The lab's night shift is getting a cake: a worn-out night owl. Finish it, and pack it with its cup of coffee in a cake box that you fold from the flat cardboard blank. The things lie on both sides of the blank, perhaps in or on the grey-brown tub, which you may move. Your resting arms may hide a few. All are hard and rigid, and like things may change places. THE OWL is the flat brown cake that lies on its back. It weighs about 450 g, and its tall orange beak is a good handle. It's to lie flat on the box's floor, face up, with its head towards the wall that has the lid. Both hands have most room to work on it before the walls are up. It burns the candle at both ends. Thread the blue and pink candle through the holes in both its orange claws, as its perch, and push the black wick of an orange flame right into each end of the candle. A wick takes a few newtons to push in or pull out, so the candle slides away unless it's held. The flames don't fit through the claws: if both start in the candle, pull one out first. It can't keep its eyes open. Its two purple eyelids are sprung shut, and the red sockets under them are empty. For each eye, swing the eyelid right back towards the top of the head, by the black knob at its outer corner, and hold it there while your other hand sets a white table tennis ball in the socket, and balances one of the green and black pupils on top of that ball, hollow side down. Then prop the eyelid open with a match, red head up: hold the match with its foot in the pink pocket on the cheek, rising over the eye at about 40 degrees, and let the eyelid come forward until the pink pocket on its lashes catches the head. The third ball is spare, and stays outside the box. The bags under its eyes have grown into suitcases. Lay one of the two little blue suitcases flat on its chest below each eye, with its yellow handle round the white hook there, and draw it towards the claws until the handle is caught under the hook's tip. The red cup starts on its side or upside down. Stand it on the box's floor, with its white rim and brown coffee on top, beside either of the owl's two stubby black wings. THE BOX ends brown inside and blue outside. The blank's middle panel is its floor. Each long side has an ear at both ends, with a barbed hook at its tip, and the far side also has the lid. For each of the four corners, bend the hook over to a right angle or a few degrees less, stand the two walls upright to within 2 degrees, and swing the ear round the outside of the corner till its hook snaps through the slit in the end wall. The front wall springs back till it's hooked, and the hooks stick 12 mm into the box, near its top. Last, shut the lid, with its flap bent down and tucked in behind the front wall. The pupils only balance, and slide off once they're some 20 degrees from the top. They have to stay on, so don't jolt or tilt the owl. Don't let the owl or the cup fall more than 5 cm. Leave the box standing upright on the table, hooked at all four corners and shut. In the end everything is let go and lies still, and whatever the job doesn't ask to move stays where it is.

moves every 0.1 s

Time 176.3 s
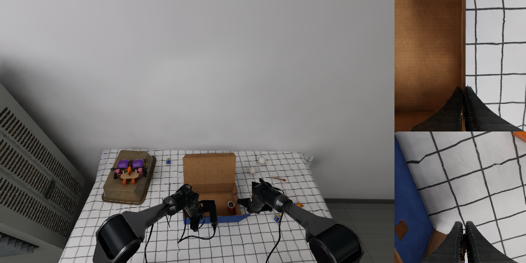C547 R568717327503600507598499479003 L507715318517598501503500400002

R495499506501477501497 L498510498
R495499506501477501497 L498510499
R495499506501477501497 L498510499
R495499505500477501497 L498510498
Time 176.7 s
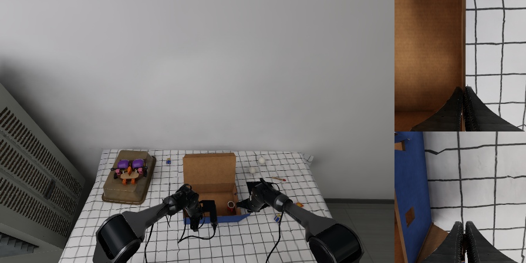C547 R566717327500600508600499506003 L507715318517598501503500400002

R495499505500477501497 L498510498
R495499505500477501497 L498510499
R496500504501477502497 L498510499
R497500504501485502497 L498510498
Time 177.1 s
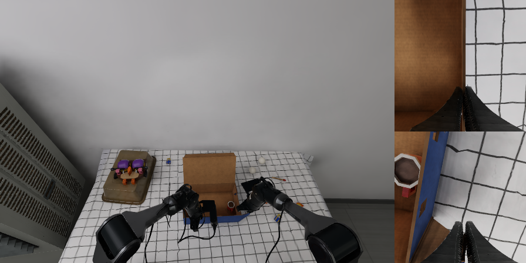C547 R565717328497600507595500532003 L507715318517598501503500400002

R499499504501493501497 L498510499
R500499504 L498510499
R500499504 L498510498
R500500504 L498510498
R500500504 L498510499
R500499504 L498510499
R500499504 L498510498
R500500504501500501514 L498510498
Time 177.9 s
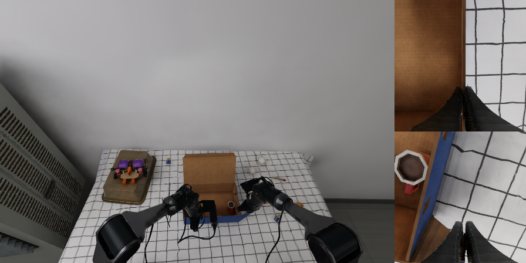C547 R565717328497600507593501536005 L507715318517598501503500400002

R500500504501500501513 L498510498
R500499503501500501509 L498510499
R498498502 L498510498
R497498501 L498510498
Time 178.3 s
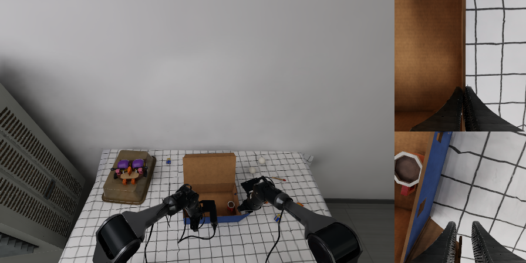C547 R565718328497600507593501536015 L507715318517598501503500400002

R497498501 L498510499
R498491500 L498510499
R498483500 L498510498
R498477499 L498510498
R498472498 L498510499
R498479498 L498510498
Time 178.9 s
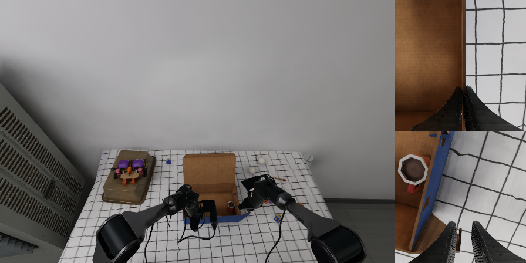C547 R565713329496600508593501536015 L507715318517598501503500400002

R498486498 L498510498
R498492499 L498510499
R498493499 L498510499
R497493500 L498510498
R497493500 L498510498
R497493500 L498510499
R497493500 L498510499
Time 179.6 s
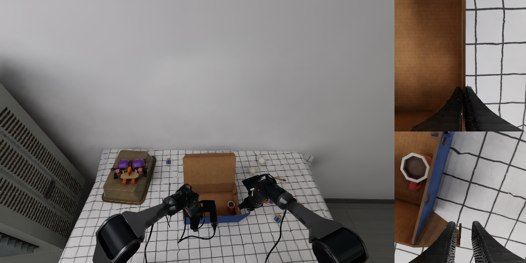C547 R566712328497600507593501536015 L507715318517598501503500400002

R497493500 L498510498
R498495500 L498510498
R498497499 L498510499
R499499499 L498510499
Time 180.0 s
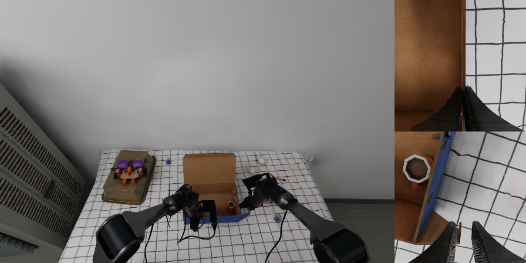C547 R565710329496600508593501536015 L507715318517598501503500400002

L498510498
L498510498
L498510499
L498510499
R497500498501507500540 L498510498
R494501496502514500540 L498510498
R493501495503520500530 L498510499
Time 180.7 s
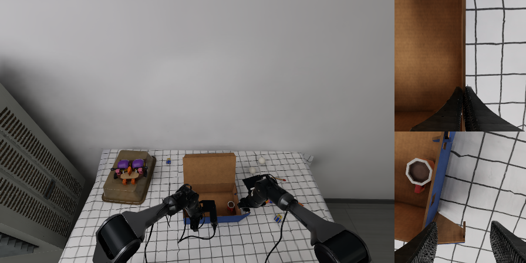C547 R564710328496599509596501528053 L507715318517598501503500400002

R494502493503521499511 L498510499
R495503495503522499500 L498510498
R495503496504522499500 L498510498
R495503497504522499500 L498510498
